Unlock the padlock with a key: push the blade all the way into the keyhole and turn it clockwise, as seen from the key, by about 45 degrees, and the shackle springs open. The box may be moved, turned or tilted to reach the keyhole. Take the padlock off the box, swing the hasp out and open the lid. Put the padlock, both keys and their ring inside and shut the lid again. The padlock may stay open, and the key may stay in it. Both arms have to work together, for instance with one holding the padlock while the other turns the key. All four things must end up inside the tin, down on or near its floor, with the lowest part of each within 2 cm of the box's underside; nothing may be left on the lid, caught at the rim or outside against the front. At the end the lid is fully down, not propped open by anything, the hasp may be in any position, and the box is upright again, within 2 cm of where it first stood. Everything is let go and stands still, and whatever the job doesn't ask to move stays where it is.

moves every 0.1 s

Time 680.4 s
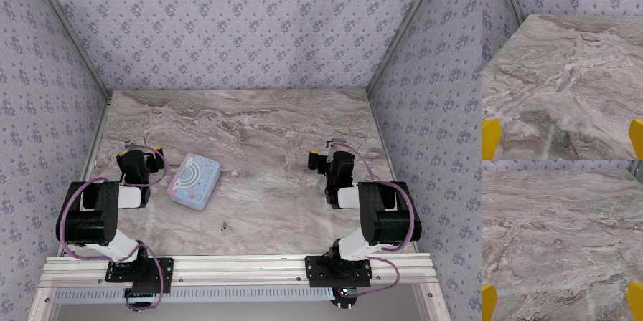C560 R579722386509544589600495493093 L412719386475541588597506525093

R485501497499494499491 L502501497498506501493
R470501493497488499491 L504501494496511502493
R465501491497486499495 L504502492496514503500
R458500489496483498490 L508500490496518504492
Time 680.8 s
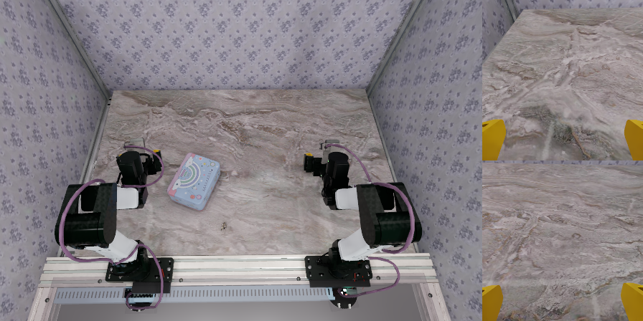C560 R572723385501547588600495501083 L412721384480544588598508518085

R457498489497482498490 L511498490495521504492
R462499490497484498494 L512498491496520504500
R461499489497483497490 L514498490495521504492
R459499488496483497490 L515501489495523504492
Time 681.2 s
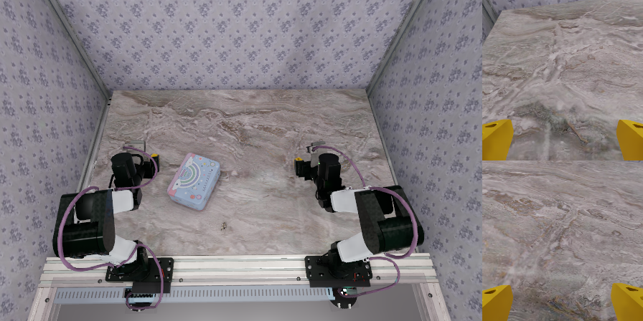C560 R560724381487551585598494518068 L413721381493547588599511502074

R461497490497484498495 L514501489495521503500
R460495491498483498490 L514500489495522503493
R458493493498482498490 L516499490495523504493
R461490496499483498495 L514496492497521503500
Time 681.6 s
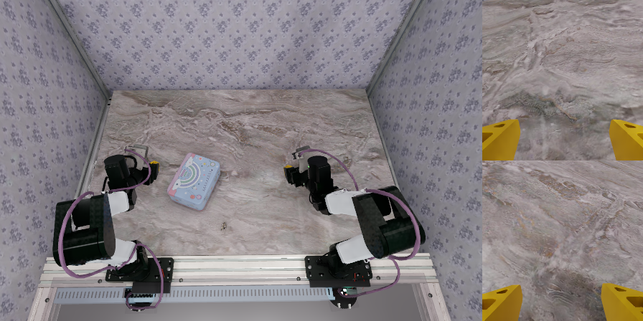C560 R548727376474556579593494535057 L416724377507554584598512484065

R457487497500483499490 L514492494498522504492
R456487497500482499491 L513489495498524504492
R459489496500483499495 L512487497499522503500
R458491495499483499490 L513488495499523503492
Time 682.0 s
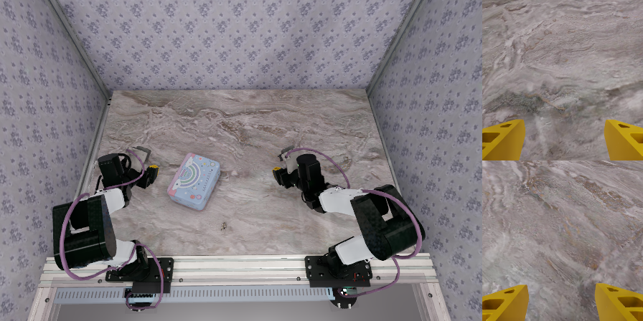C560 R536725374462558573586493550045 L418724375520559578593513467056

R456495494497482499490 L514490492498524503492
R459497494497483498495 L513491492498522502500
R458497493497482498490 L513491491498522502493
R456498492496482498490 L514493489497523502493
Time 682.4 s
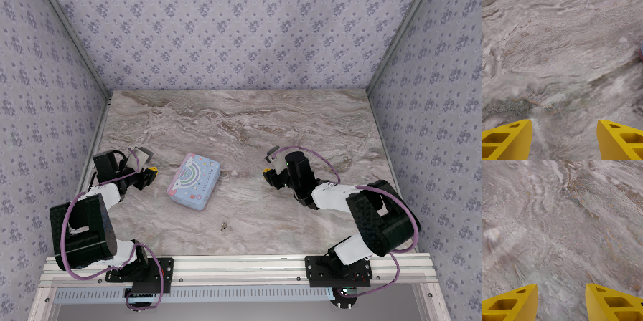C560 R525725372452561564577494564031 L420724373531563572585514450045

R459498493497483498495 L513494490497521501500
R457498492497482498490 L513495489496522501492
R456498490496481498490 L513499486494523501492
R460498491496483499495 L512500486494521500500
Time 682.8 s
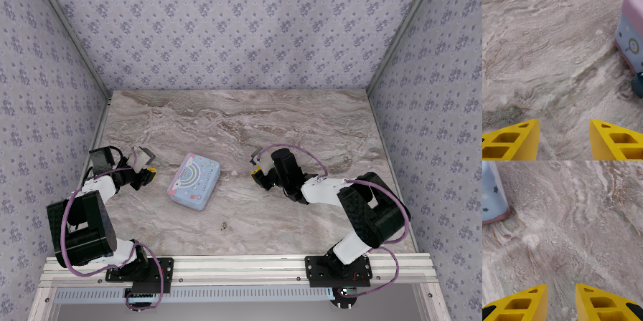C560 R514725369445564554567495574019 L421723371539566564576516437036

R458497490496482499491 L513500485494522500493
R456499488496481498491 L514500483493522499493
R459499489496482498495 L513499485494520499500
R459499488496482499490 L514498484494520498492
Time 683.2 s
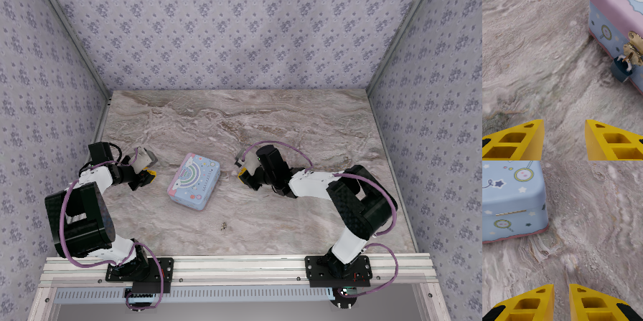C560 R500725366437566540552498585006 L423724368548572551561515422028

R463499488496483499490 L515498483494520498492
R465500489496484498500 L515497484494519497500
R471500490497486499500 L514496486495516496500
R481499492498490499500 L516496483493519497492
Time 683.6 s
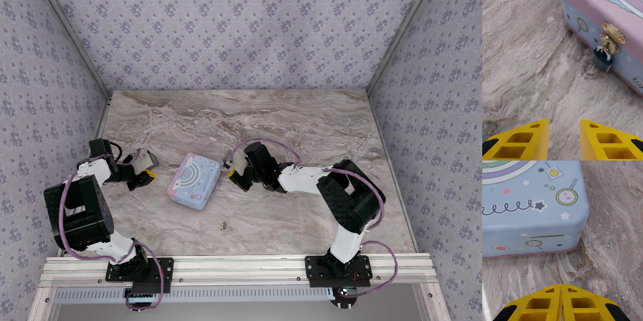C560 R491726364433568530541500591000 L424725366552575541549513414020

R490499494498493499500 L517496481492523497492
R493499496499495500500 L517496480491525498490
R493497498499496500500 L518498478491524498494
R493497499500497500500 L517498476490521498500
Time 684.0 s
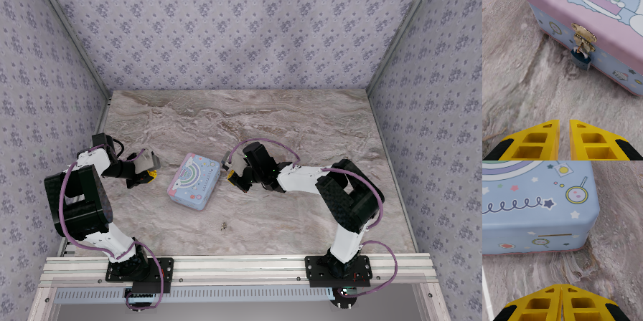C560 R491726363433569528539500592000 L427725364558577526530510405007

R493497499500497500500 L515499476490519499493
R494497499 L513498477490519499493
R496499498 L512498477489519500500
R498500499 L511497479490515499500
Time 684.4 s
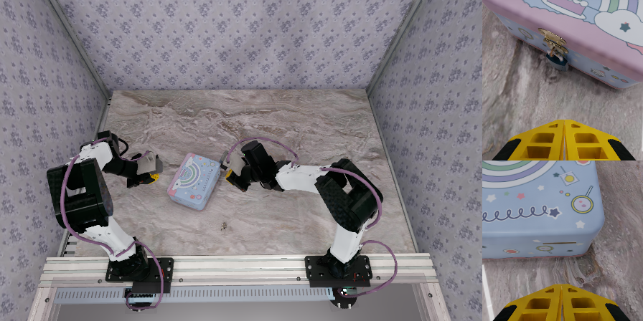C560 R489725363432569526536500593000 L429726362558580514514507401000

L509496481491510498500
L508496483492506497500
L507495486493504497500
L507495488493503497500
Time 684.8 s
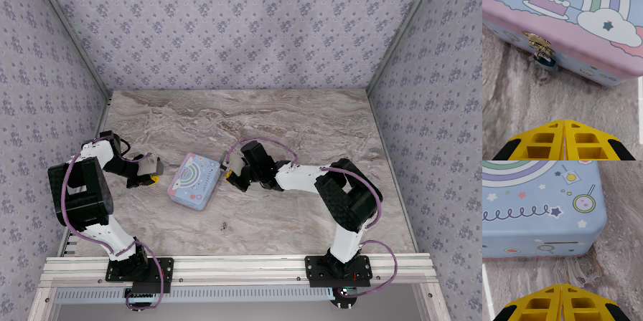C560 R489726363432569526536501593000 L429726360558581509509505401000

L507495489493503496500
L506496489493502497500
L506497490494501497500
L505497491496501497500
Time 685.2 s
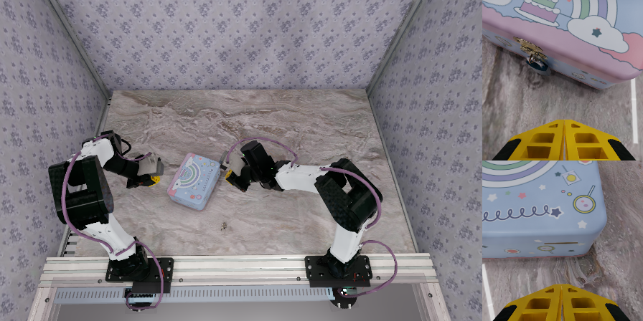C560 R489725363432569526536501593000 L430725359559580505507502400000

L503498494497500498500
L502498498
hold
L501499501
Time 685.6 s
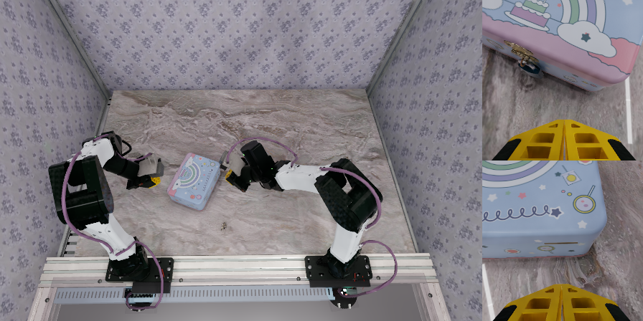C560 R489725363432569526536501593000 L431725357560580503506499400000

hold
hold
hold
R496507502 L505508501
R492515505 L510516500
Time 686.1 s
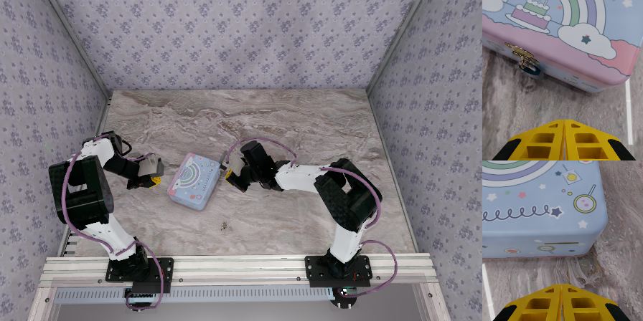C560 R489727363433570525536501593000 L431725357561579503506499400000

R488521507 L514525498
R486520509501500502500 L515531497
R482512512503500503500 L514528498
R479505514504500504500 L515523500502498501500
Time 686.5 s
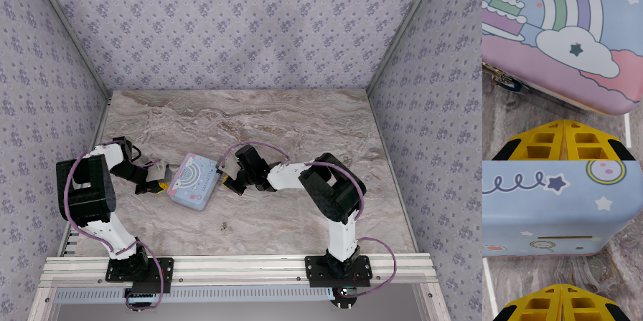C560 R486736364434572522534503594000 L437732355561579500504497400000

R483499518504496504500 L515516497503498501500
R489497520503492504500 L514511494503497500500
R495497519502486503500 L513506491503497500500
R501499517501481502500 L513501491504497501500
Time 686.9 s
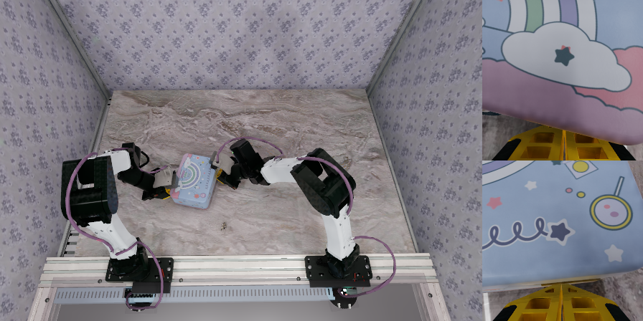C560 R480735369430569519526501596000 L441736351561579498504495400000

R504502513500478501500 L515497492505497501500
R504504508499475500500 L515497492505497500500
R503506503498475499500 L514498493505494500500
R503506499497477499500 L513498495504492500500
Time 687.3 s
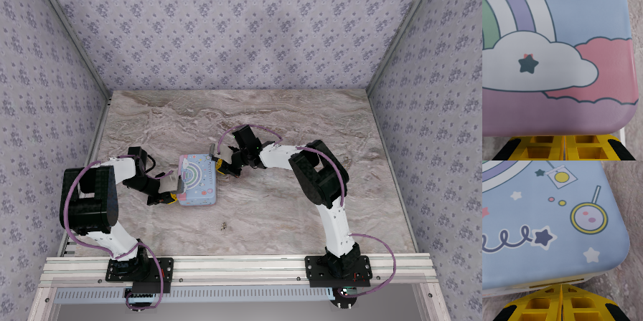C560 R479733377426568506506498600000 L446736346561580499505495400000

R505507495496480499500 L511498498505492500500
R507508491495486498500 L507498503505493500500
R507508491495488498500 L506498504505492500500
R507508493495489499500 L506498504505491500500
